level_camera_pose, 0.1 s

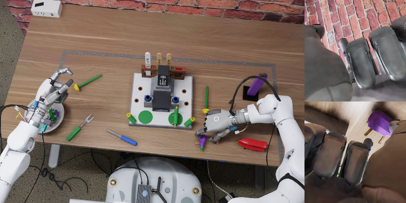R 226 1310 384, -22 96 -19, 93 15 -33, 38, tips -27 -140 241, -23 -185 241, -2 -142 143, 18 -144 136, 36 -150 126. L -294 1031 521, 94 -18 28, -20 34 92, 30, tips -47 143 232, -45 180 232, -14 143 136, 7 145 130, 26 151 122. Camera 1352, 0 92 38, 100 0 0
R557828346478596481593515467038t500500500i500500500m500500500r500500500l500500500 L427758380594482528480534592030t500500500i500500500m500500500r500500500l500500500

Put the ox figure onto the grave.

R556832345478595480594515469040t500499500 L427758380594482528480534592032
